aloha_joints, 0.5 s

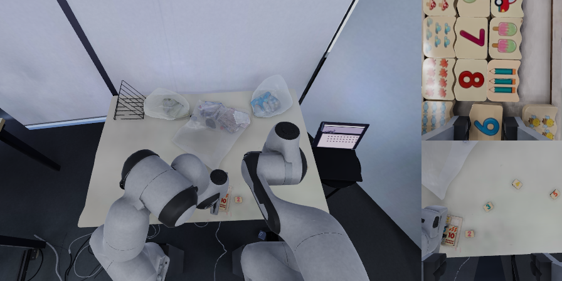R joints 1 -39 0 -159 -1 121 46, 329 -245 319, 2 -2 -100, 2 -100 2, 78. L joints -42 26 -3 -148 8 174 -86, 288 -55 14, -1 0 -100, 98 -19 -1, 29. Camera -12 -31 1158, 48 1 -88, 2 -100 -1
[-0.731, 0.461, -0.049, -2.586, 0.138, 3.043, -1.509, 0.37, 0.017, -0.679, 0.006, -2.779, -0.018, 2.114, 0.796, 1.00]

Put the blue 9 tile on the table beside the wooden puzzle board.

[-0.752, 0.461, -0.029, -2.589, 0.140, 3.053, -1.513, 0.27, 0.017, -0.679, 0.006, -2.779, -0.018, 2.114, 0.796, 1.00]
